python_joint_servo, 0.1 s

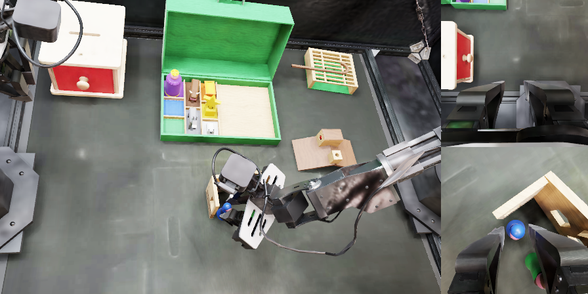R joints 13 23 15 -36 34 69, -34 24 32, 25 44 -86, 87 -50 0, 28. L joints 67 -50 45 -18 85 67, 106 352 206, 1 -37 -93, -100 0 -1, 25. Camera -260 191 700, 46 -21 -86, -10 -98 19
right.servo_j([0.218, 0.398, 0.262, -0.635, 0.601, 1.198])
right.gripper.move(0.028)
left.servo_j([1.165, -0.867, 0.786, -0.312, 1.492, 1.168])
left.gripper.move(0.025)

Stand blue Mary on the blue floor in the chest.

right.gripper.move(0.005)
left.gripper.move(0.024)
